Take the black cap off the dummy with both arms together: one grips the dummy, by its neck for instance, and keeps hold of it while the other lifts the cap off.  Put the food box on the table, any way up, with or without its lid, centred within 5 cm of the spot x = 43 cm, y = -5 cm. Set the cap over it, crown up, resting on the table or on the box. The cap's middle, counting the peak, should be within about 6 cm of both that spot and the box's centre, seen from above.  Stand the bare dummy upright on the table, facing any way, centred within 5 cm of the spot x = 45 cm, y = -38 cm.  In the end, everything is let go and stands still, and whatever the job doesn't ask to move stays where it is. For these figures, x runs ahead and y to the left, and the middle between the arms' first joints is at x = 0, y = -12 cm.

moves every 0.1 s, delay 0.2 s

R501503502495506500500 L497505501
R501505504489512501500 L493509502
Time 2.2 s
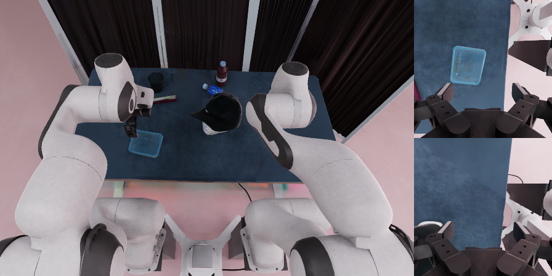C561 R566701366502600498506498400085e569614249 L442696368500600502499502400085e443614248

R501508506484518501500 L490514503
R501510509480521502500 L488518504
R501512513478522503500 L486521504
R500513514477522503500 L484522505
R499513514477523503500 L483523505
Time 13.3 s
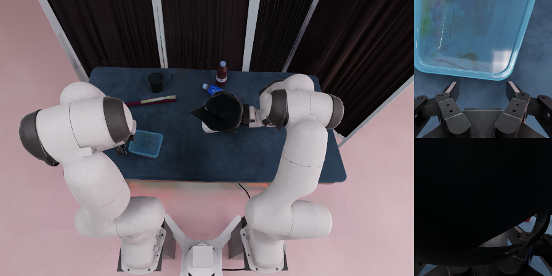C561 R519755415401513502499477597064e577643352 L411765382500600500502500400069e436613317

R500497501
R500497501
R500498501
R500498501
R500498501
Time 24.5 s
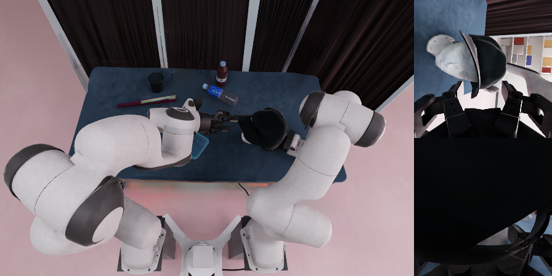C561 R572759400412512547543476587064e599639342 L534703376588542523541409508056e443606280

R500505499 L540533515
R500505499 L535530514500501503500
R500505499 L529527513
R500505499 L520521510
R500505499 L512516507
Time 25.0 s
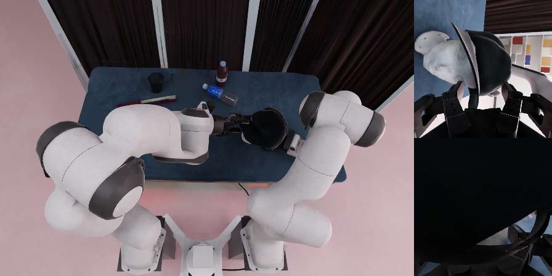C561 R572759400412511547543475587064e599639342 L546709378589541522540409508056e450606290

R500505499 L507512505502501502500
R500505499 L504510504502501502500
R500505499 L503510503502501502460
R500505499 L503510503502501502460
R500505499 L503510503501501502460
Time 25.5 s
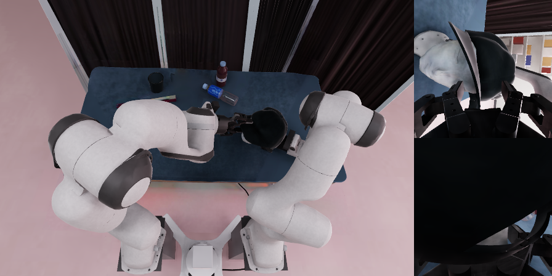C561 R572759400412511547543475587064e599639342 L550711380589541522540409509055e454607295

R500505499 L503510503501501502460
R500505499 L503510503501501502475
R500505499 L503510502501501502488
R500505499 L503510502501501502495
R500505499 L503509503
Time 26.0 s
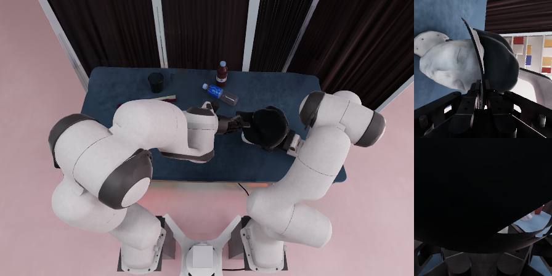C561 R572759400412511547543475587064e599639342 L550712380588541522540409508005e454607295

R500505499 L503507503
R500505499 L503507503
R500505499 L503507503
R500505499 L503507503
R500505499 L503507503
R500505499 L506494503502501497496
R500505499 L508481503502500492496
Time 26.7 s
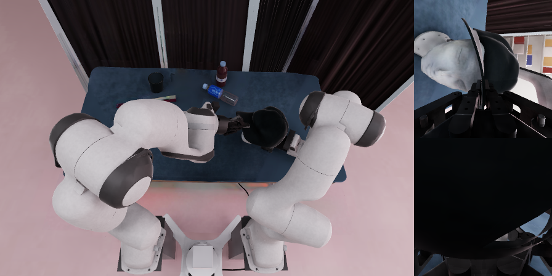C561 R572759400412511547543476587064e600639342 L550712380588541522541409508004e454607295

R500505498 L507467502503500487496
R499505498 L504456499503501482496
R499505498 L492449496504501478496
R499505498 L477445492505501476496
R499505498 L465444488505500475496
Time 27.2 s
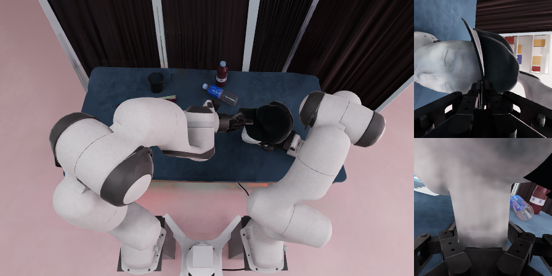C561 R572759400413511547544476587064e600639342 L553706382592531522531405506004e453607296

R499505498 L457444484505499474496
R499505498 L465457484504499481496
R499505498 L475470484503499488496
R499505498 L485481485501500494496
R499505498 L491485487501500496496
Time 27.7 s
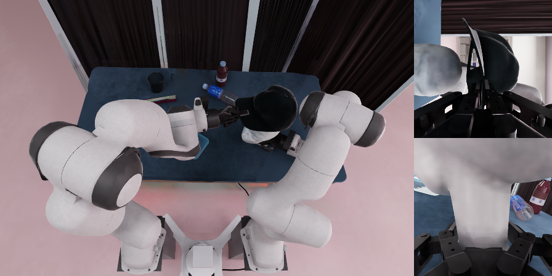C561 R572759400413511547544476587064e600639342 L545692383597505523505400501004e448606292

R499505498 L492487488501500496496
R499505498 L492488489500500496496
R499505498 L492488489500500496496
R499505498 L492489489500500497496
R499505498 L492489489501500497496
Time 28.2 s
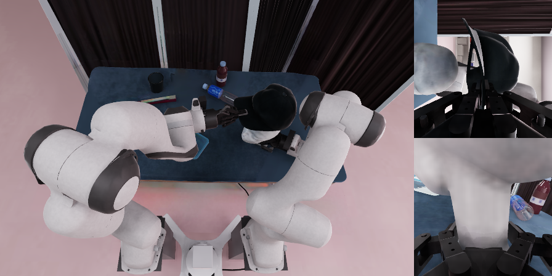C561 R572759400413511547544476587064e600639342 L544690382597503523503400500004e447606290

R499505498 L492489489501500497496
R499505498 L492489489501500497496
R499505498 L492489489500500497496
R499505498 L492489489500500497496
R499505498 L492489490
R499505498 L493489492
R499505498 L493490493
R499505498 L494491493
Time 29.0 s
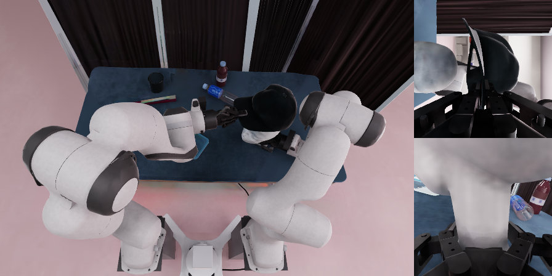C561 R572759400413511547544476587064e600639342 L544690381597502523502400500004e447606289

R499505498 L494491493
R499505498 L494491494
R499505498 L494491494
R499505498 L494491494
R499505498 L494491494
R499505498 L494491494
R500505498 L494492494
R499505498 L495494495
R499505498 L498497496
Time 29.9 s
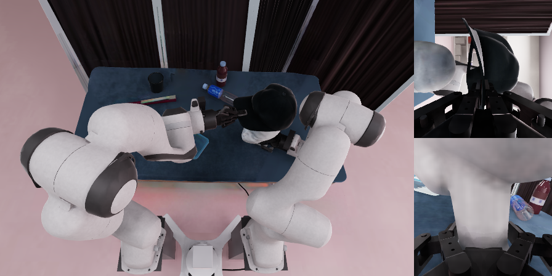C561 R572759400413511547544476587064e600639342 L543689380597501523501400500004e446606288

R499505498 L500498497
R499505498 L501499498
R499505498
R499505498
R499505498 L487500502500503499496
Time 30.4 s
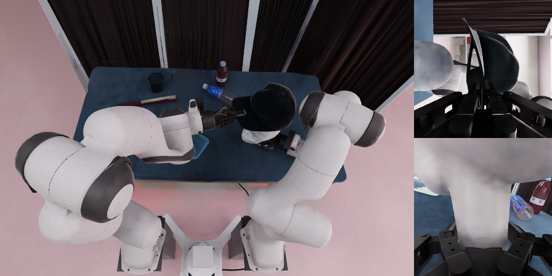C561 R572759400413511547544476587064e600639342 L542688379597500523500400499004e445606286

R499505498 L472501505501506499496
R499505498 L459503507502509499496
R499505498 L451506510502510499496
R499505498 L450509511502510500496
R499505498 L453512511501511500496
R499505498 L457518511501511501496
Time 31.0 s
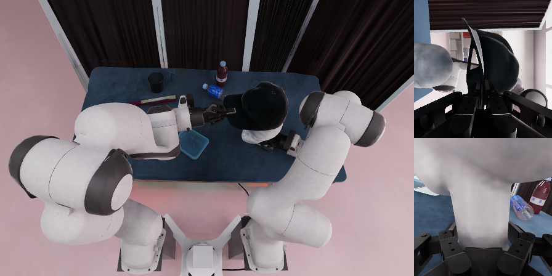C561 R572759400413511547544476587064e600639342 L530686381599497516497400496004e443606287

R500505498 L458523514501511502496
R499505498 L460527516501511502496
R500505498 L460532518501511503496
R500505498 L460536518502511504496
R499505498 L460538518503511504496
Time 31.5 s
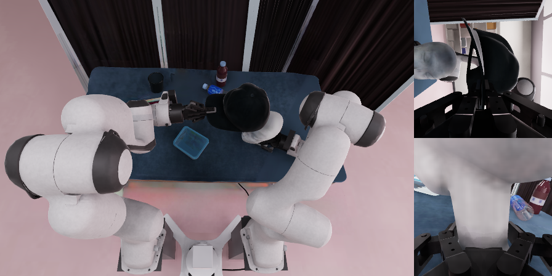C561 R572759400413511547544476587064e600639342 L514687382600495507496400495004e441606292

R500505498 L460540517503511504496
R499505498 L459542516503511504496
R499505498 L459543515503511504496
R500505498 L460546514501511504496
R500505498 L461548513500511505496
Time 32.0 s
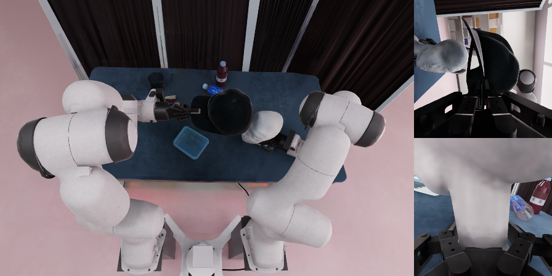C561 R572759400413511547544476587064e600639342 L498696386600497497497400492004e441610308

R499505498 L462550512499511505496
R499505498 L463552511498511505496
R500505498 L464554510496511505496
R500505498 L465555510496511505496
R499505498 L465557509495511505496
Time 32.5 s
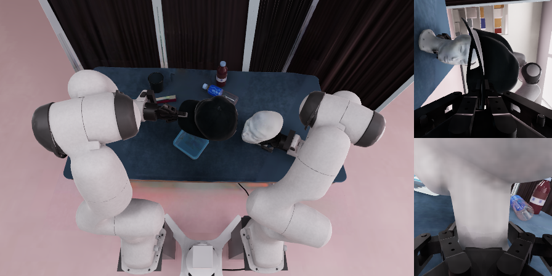C561 R572759400413511547544476587064e600639342 L486706389599501489500400493004e440615321

R499505498 L465558508495511505496
R500505498 L466558507495511505496
R500505498 L468559506495511505496
R500505498 L469560505495511504496
R500505498 L473556503496510504496
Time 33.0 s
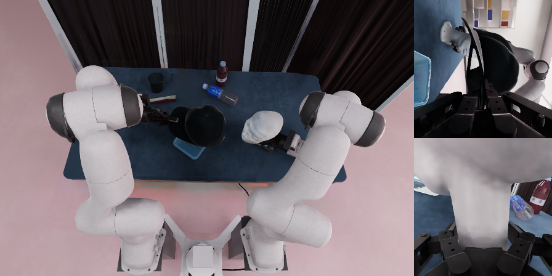C561 R572759400413511547544476587064e600639342 L474722392598504481504400500004e437626337

R499505498 L480558501498508503496
R500505498 L486559499499507502496
R500505498 L491553497499507502496
R500505498 L493547497500506502496
R500505498 L494541497500506502496
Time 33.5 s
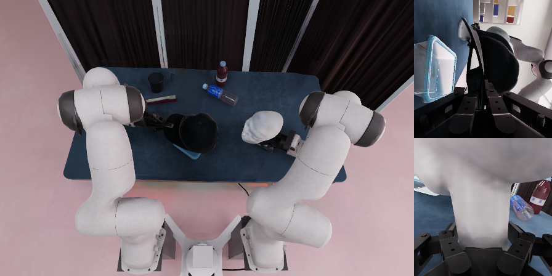C561 R572759400413511547544476587064e600639342 L468736394597506477507400504004e435636347

R500505498 L494538498501505502496
R500504498 L493531498501505502496
R500504498 L493526498501505502496
R499503498 L493522498501505502496
R499502498 L494520497501505502496
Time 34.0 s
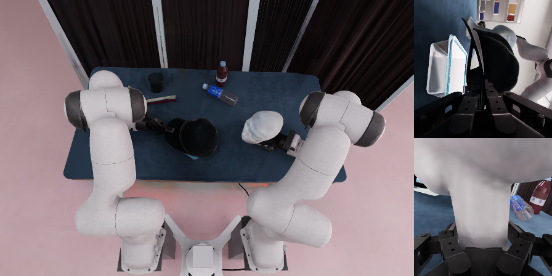C561 R572759400413511547544476587064e600639342 L468745394597504476506400505004e434643352

R499502498499499499521 L494519496501504502540
R499503498499499499521 L494519496500504502540
R500503498499499499521 L494519496500504503540
R500502498499499499515 L494519496500504503540
R500498499 L494519495500504503540
